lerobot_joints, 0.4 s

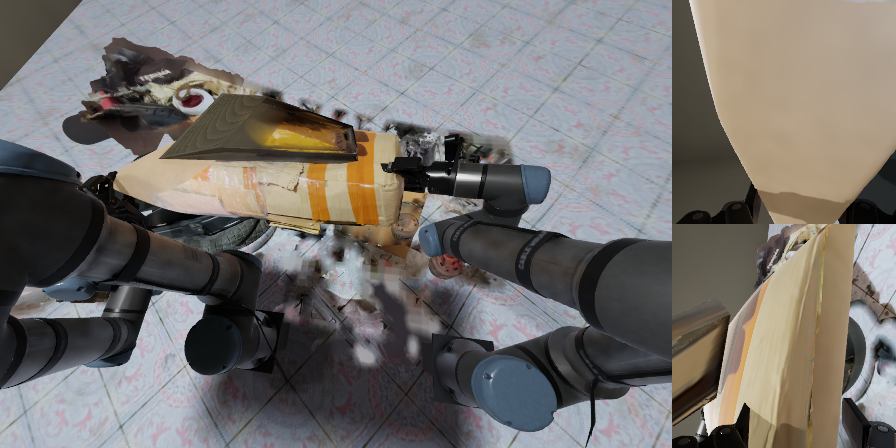R joints -68 -106 -135 32 140 56, 441 -36 498, 22 93 -31, 11 -34 -94, 68. L joints 4 -98 -149 26 20 130, 360 674 499, 92 33 -23, -22 -7 -97, 56. Camera 84 5 1017, 37 11 -92, 12 -99 -7
{"right_j1.pos": -67.5, "right_j2.pos": -106.1, "right_j3.pos": -134.6, "right_j4.pos": 31.8, "right_j5.pos": 140.4, "right_j6.pos": 55.9, "right_grip.pos": 78, "left_j1.pos": 4.0, "left_j2.pos": -98.3, "left_j3.pos": -148.9, "left_j4.pos": 26.0, "left_j5.pos": 20.5, "left_j6.pos": 129.6, "left_grip.pos": 64}

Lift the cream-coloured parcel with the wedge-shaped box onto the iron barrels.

{"right_j1.pos": -70.6, "right_j2.pos": -103.7, "right_j3.pos": -138.2, "right_j4.pos": 32.3, "right_j5.pos": 141.3, "right_j6.pos": 55.1, "right_grip.pos": 31, "left_j1.pos": 1.8, "left_j2.pos": -96.8, "left_j3.pos": -150.9, "left_j4.pos": 26.4, "left_j5.pos": 20.5, "left_j6.pos": 129.4, "left_grip.pos": 19}
